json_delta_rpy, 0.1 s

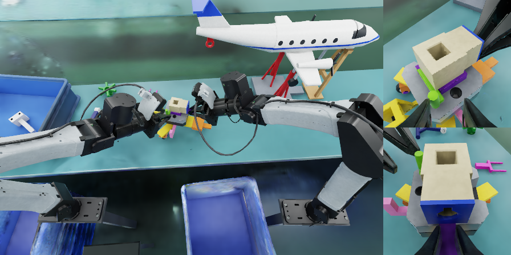R 310 1 134, 20 85 -49, 97 -23 0, 13. L 281 96 156, 59 -63 -50, -73 -68 -1, 29. Camera -85 -3 714, 49 1 -87, 1 -100 -1

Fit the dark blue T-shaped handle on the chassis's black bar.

{"right": {"position": {"x": 0.6, "y": -0.3, "z": 0.0}, "grip": 0.00}, "left": {"position": {"x": -5.6, "y": 7.7, "z": 6.6}, "rotation": {"roll": -0.2, "pitch": -0.1, "yaw": 0.1}}}
